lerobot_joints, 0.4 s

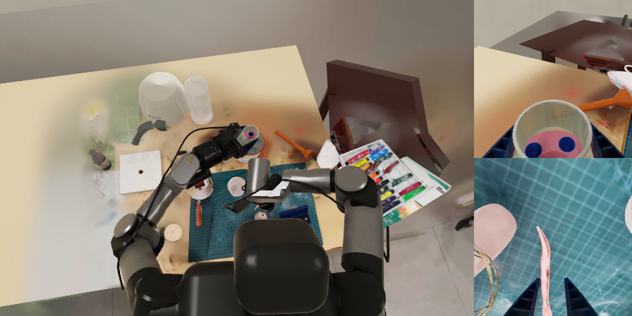R joints -81 -34 86 -94 110 -79 51, 355 -64 39, 7 -12 -99, 85 52 0, 21. L joints -46 32 -38 -71 -70 -25 -23, 563 -20 160, 55 -79 -26, -82 -57 0, 59. Camera 19 37 1217, 39 -1 -92, -3 -100 -1
{"right_j1.pos": -81.3, "right_j2.pos": -34.3, "right_j3.pos": 85.7, "right_j4.pos": -93.7, "right_j5.pos": 109.6, "right_j6.pos": -78.6, "right_j7.pos": 51.4, "right_grip.pos": 21, "left_j1.pos": -45.7, "left_j2.pos": 32.0, "left_j3.pos": -37.6, "left_j4.pos": -71.1, "left_j5.pos": -70.4, "left_j6.pos": -25.0, "left_j7.pos": -23.0, "left_grip.pos": 58}

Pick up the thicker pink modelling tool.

{"right_j1.pos": -83.6, "right_j2.pos": -34.6, "right_j3.pos": 89.7, "right_j4.pos": -93.3, "right_j5.pos": 107.4, "right_j6.pos": -75.6, "right_j7.pos": 51.5, "right_grip.pos": 22, "left_j1.pos": -45.7, "left_j2.pos": 32.0, "left_j3.pos": -37.6, "left_j4.pos": -71.1, "left_j5.pos": -70.4, "left_j6.pos": -25.0, "left_j7.pos": -23.0, "left_grip.pos": 17}
